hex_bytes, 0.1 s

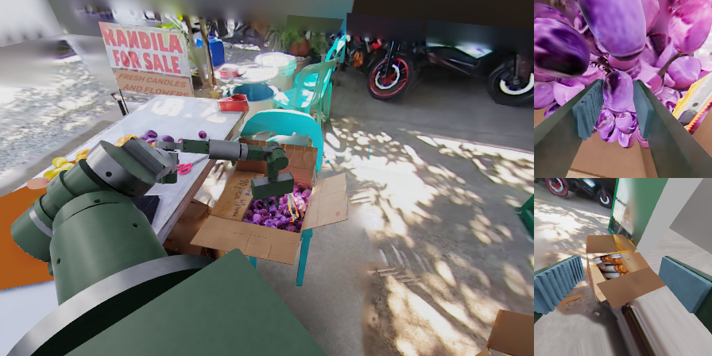R 568 648 -137, 75 35 56, 66 -30 -69, 86. L 19 751 715, 0 100 0, 96 0 29, 32. Base. Head 52 40. Camera 576, 0 64 77, 100 0 0

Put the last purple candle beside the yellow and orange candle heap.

8008008008008008000037D580B7DA7FC7F9814FFF800800800800800
